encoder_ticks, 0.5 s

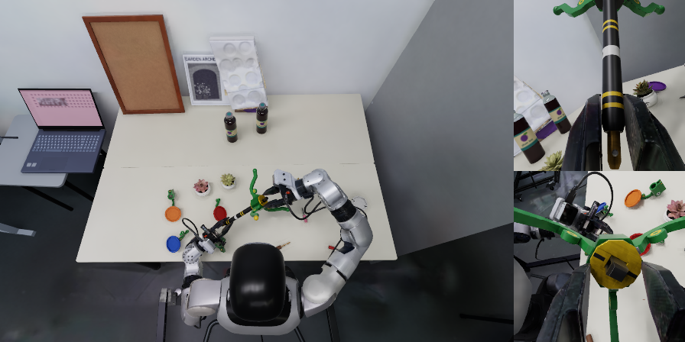R joints -88 -58 44 4 65 55 67, 271 -11 264, -17 85 -50, 97 5 -24, 37. L joints 6 19 5 4 -19 -52 -54, 232 114 138, 57 -74 35, -58 -67 -46, 15. Camera -9 14 1030, 44 1 -90, 3 -100 1
1045,1386,2545,2089,2792,2673,2807,37,2113,2260,2102,2096,1834,1452,1435,15

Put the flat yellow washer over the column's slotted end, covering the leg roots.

1048,1387,2544,2087,2792,2672,2802,62,2113,2259,2103,2096,1834,1449,1434,0
